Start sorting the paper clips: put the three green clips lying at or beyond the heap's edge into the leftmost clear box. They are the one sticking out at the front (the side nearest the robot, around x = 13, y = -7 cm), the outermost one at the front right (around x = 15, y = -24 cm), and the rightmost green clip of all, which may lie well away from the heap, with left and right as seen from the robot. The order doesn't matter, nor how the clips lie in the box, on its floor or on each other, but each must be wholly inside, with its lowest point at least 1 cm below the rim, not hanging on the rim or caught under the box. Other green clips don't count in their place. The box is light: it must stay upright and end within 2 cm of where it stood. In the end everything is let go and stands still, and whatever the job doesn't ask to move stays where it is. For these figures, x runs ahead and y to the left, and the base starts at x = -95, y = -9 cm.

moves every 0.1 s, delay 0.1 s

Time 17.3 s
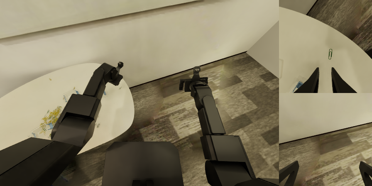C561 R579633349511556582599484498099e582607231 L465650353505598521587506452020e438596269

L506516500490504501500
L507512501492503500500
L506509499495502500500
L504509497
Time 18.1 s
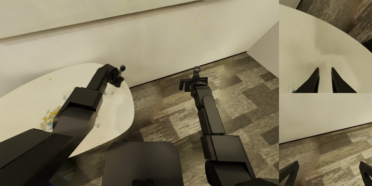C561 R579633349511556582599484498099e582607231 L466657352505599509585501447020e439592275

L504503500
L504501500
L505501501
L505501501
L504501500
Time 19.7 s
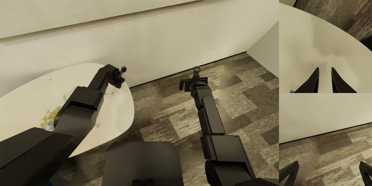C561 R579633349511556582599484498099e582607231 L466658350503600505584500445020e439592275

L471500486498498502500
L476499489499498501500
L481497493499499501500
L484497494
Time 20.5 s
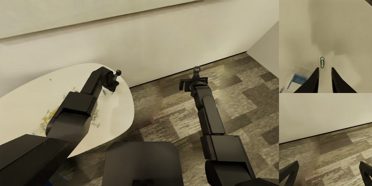C561 R579633349511556582599484498099e582607231 L457658344499600500584500445020e434594270

L491507498
L490507497
L490505496
L490503497
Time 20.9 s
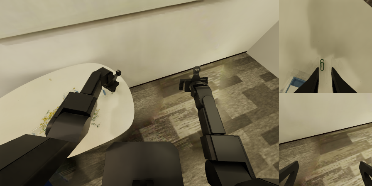C561 R579633349511556582599484498099e582607231 L457660344501600501584499445020e434594270

L491502497
L491502498
L491502498
L491501498
L494501498
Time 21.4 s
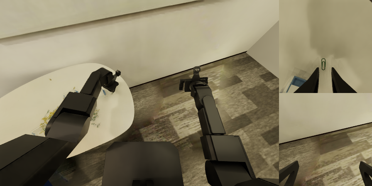C561 R579633349511556582599484498099e582607231 L456660344500600501584500446020e434594270

L498502499
hold
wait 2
L500506498
L500510498
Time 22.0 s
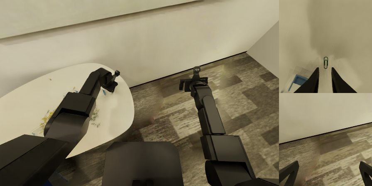C561 R579633349511556582599484498099e582607231 L455660344500600501584500446020e433594270

L500512496
L501508497
L502506498
L502507500
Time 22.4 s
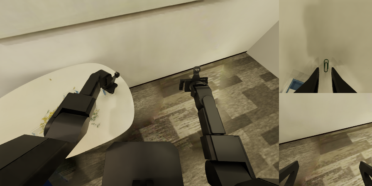C561 R579633349511556582599484498099e582607231 L454663343501600501585500447020e433594270

L503508499
L503507500
L504506501
L503506501
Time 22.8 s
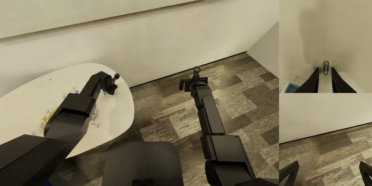C561 R579633349511556582599484498099e582607231 L454666342501600500584500446020e433593270

L503506499
L502504499
L502504498
L503504498
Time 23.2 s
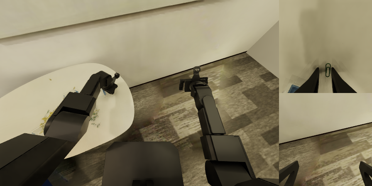C561 R579633349511556582599484498099e582607231 L454666343501600501584500446020e433593271

L503504498
L502504498
L502504498
L503504498498500501495
L503504498498500501495
L502504498499501501492
L503504498499501501493
L503504497499501501494
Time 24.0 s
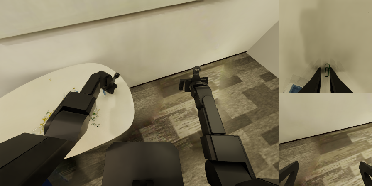C561 R579633349511556582599484498099e582607231 L453666344500600501585500447012e433593271

L503504498499500501495
L503504498499500501495
L503504498499501501495
L502504498499501500495
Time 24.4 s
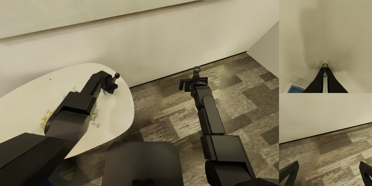C561 R579633349511556582599484498099e582607231 L454666343500600500585500447006e433593271

L502504498499501501495
L503504498499500501506
L503504498
L502504498
L502504498
L502504498
L502504498
L502504498
L502504498
L502493498499501500509
L502482498
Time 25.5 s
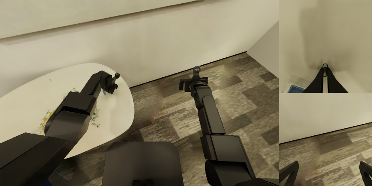C561 R579633349511556582599484498099e582607231 L454665343499600499585500447006e433593271

L504466501503498499500
L502453506506495500500
L490456502508494500500
L480464494508494499500
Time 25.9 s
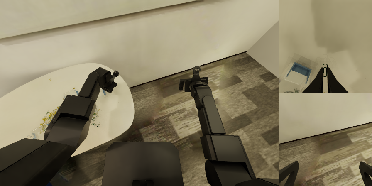C561 R579633349511556582599484498099e582607231 L453655340498600498587501450007e432596265

L469480484505493500500
L468490482505493500500
L478493488504495500500e478499481
L479493488504495500500e476497481
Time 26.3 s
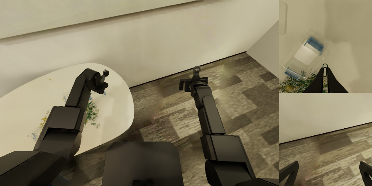C561 R579633349511556582599484498099e582607231 L442650333499600502592502460007e426598255

L474493486504496502500
L481495486504497500500
L480497485503496500500
L476494485504494500500
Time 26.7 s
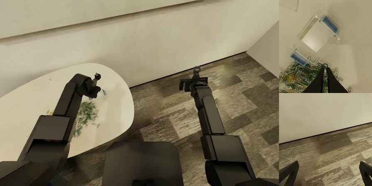C561 R579633349511556582599484498099e582607231 L433649326497600504594504466007e418598246

L478493488504495500500e477492482
L476495486503496500500e475490481
L473494484503497502500
L482496486503496500500
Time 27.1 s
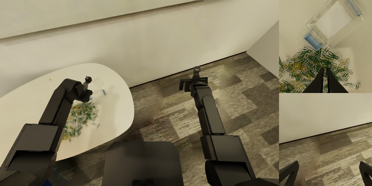C561 R579633349511556582599484498099e582607231 L422649320496600507596505474007e411595238

L480497485503495500500
L477494486504495500500e479488480
L477494487504496501500e477486482
L474495484502497503500
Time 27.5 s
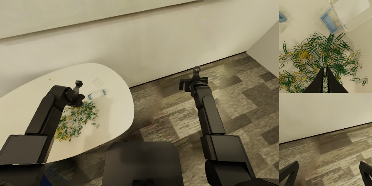C561 R579633349511556582599484498099e582607231 L412649313496599510598506483007e406593230

L481496484503496499500
L483497486503496499500
L476496485503495501500
L475494486504494501500e483484482
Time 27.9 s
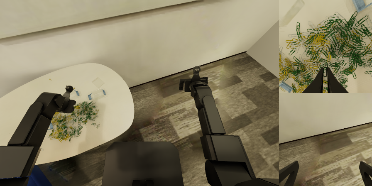C561 R579633349511556582599484498099e582607231 L403649306494599511599507489007e400589222

L479495486502496501500e482484485
L476496484501497502500
L480497485504495499500
L481498484502496500500
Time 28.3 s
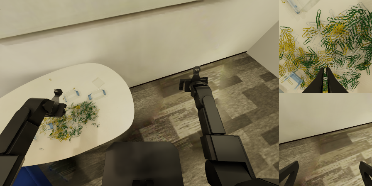C561 R579633349511556582599484498099e582607231 L393648300493599514600508497007e395584216

L477496484502496501500
L475496486504494500500
L476497486502495500500
L477499483501495500500e492488487
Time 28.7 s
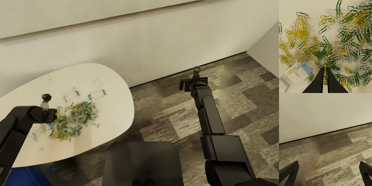C561 R579633349511556582599484498099e582607231 L384648293491598517600508505007e393580208

L473499482502493500500
L473500481500495501500
L477501483501495501500
L480500487502495500500
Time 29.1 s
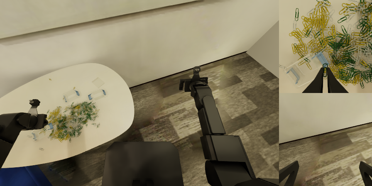C561 R579633349511556582599484498099e582607231 L375647286489598519599509512007e390576203

L480501485501495500500
L482501489501496500500
L490500494
L492503496
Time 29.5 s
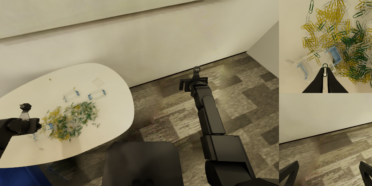C561 R579633349511556582599484498099e582607231 L368648281488597520598508517007e390574200

L493505497500498500500
L493506495
L494505497
L494505497
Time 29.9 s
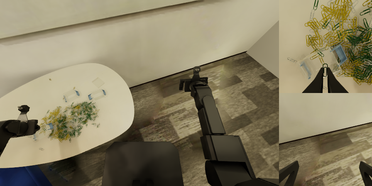C561 R579633349511556582599484498099e582607231 L366649280488597520598508519007e390574199

L494505496501499500500
L494505496
L495504496
L497502498
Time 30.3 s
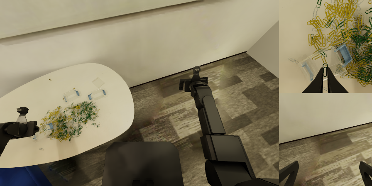C561 R579633349511556582599484498099e582607231 L364651279488597521598508519007e390573199

hold
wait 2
L495505503
L490510505
L492517503
